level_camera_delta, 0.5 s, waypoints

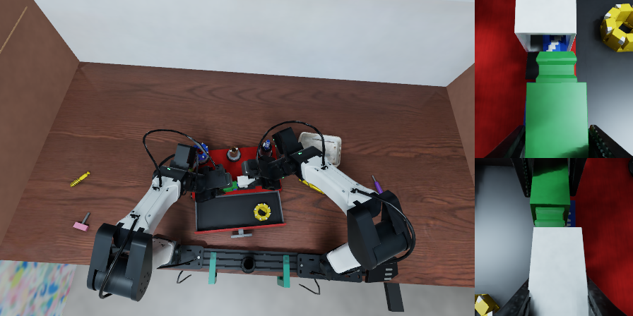R 55 814 258, -70 72 -7, -13 -3 99, 30. L -40 836 241, 67 74 8, 13 -1 -99, 30. Camera 931, 1 92 38, 100 -1 0

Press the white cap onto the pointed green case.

R501506495497499500471 L500500500499499500470
